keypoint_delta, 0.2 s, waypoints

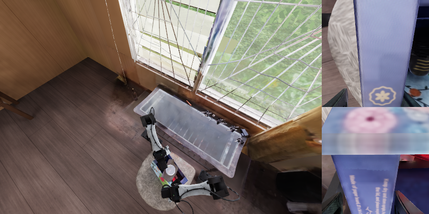R 145 1105 -31, 23 97 13, -60 3 80, 50. L -11 1103 172, -1 100 6, 58 5 -81, 50. Camera 1156, 0 85 52, 100 0 0

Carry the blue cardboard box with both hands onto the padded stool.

R510439503504499496498500503 L497443511501502499497499507
